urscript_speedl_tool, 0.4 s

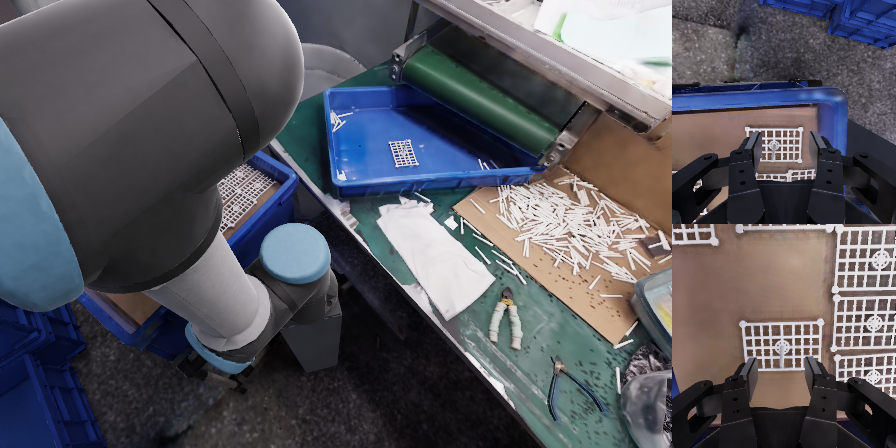R -417 680 344, -4 100 -5, 62 6 78, 42. L -649 598 336, -6 100 -3, -80 -3 60, 42. Camera 729, 1 87 50, 100 -1 0

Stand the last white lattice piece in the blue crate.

speedl(in_tool([0.002, -0.003, -0.058, 0.00, 0.00, 0.00]), a=5) # right
rq_move(128) # right
speedl(in_tool([0.000, 0.000, 0.000, 0.00, 0.00, 0.00]), a=5) # left
rq_move(129) # left
